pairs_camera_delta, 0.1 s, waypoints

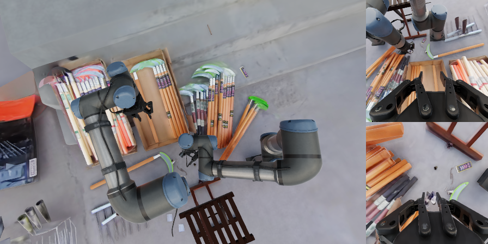R 35 186 1112, 8 31 95, -66 73 -19, 33. L -200 -21 886, 19 60 78, -97 24 5, 51. Camera 1295, -1 -20 -98

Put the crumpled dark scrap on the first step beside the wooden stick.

R: position x=+37 y=-114 z=-20 rotation rx=-4.6 ry=+5.0 rz=+25.9 grip=-33 | L: position x=+0 y=+0 z=+0 rotation rx=+0.0 ry=+0.3 rz=-0.1 grip=+1
